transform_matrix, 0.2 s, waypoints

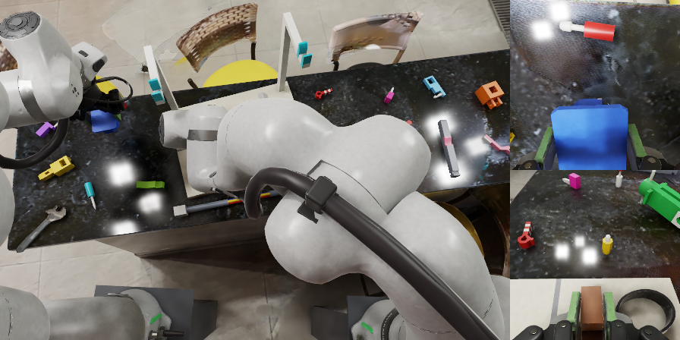R 484 -59 45, 24 -84 -49, -96 -29 1, 20. L 478 412 102, 0 0 -100, 25 -97 0, 61. Camera 75 5 917, 32 2 -95, 4 -100 -1
right matrix: 0.148 -0.958 0.244 0.484 -0.464 -0.285 -0.839 -0.059 0.873 0.011 -0.487 0.045; gripper: 0.020
left matrix: 0.969 0.248 0.002 0.478 0.248 -0.969 0.003 0.412 0.003 -0.002 -1.000 0.102; gripper: 0.061

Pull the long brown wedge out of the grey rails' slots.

right matrix: 0.156 -0.952 0.264 0.489 -0.474 -0.307 -0.825 -0.084 0.866 0.004 -0.499 0.046; gripper: 0.000
left matrix: 0.969 0.249 0.002 0.478 0.249 -0.969 0.002 0.412 0.003 -0.002 -1.000 0.102; gripper: 0.021
